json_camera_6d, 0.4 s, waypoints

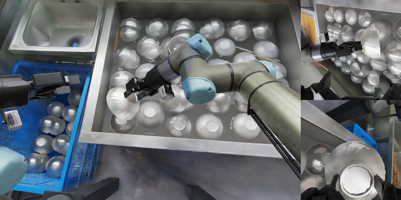R -70 -16 641, -69 44 57, -68 -12 -73, 64. L -219 -44 473, 72 -17 67, -63 24 74, 88. Camera 901, -5 -33 -94
{"right": {"position": [-0.070, -0.016, 0.641], "rotation": [0.251, 0.892, -0.376, -0.675, -0.118, -0.728], "gripper": 0.064}, "left": {"position": [-0.219, -0.044, 0.473], "rotation": [0.286, 0.956, -0.061, -0.632, 0.236, 0.738], "gripper": 0.088}}

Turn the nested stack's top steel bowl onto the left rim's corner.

{"right": {"position": [-0.001, -0.052, 0.633], "rotation": [0.332, 0.880, -0.340, -0.252, -0.264, -0.931], "gripper": 0.024}, "left": {"position": [-0.145, -0.046, 0.512], "rotation": [0.346, 0.906, -0.245, -0.293, 0.352, 0.889], "gripper": 0.088}}
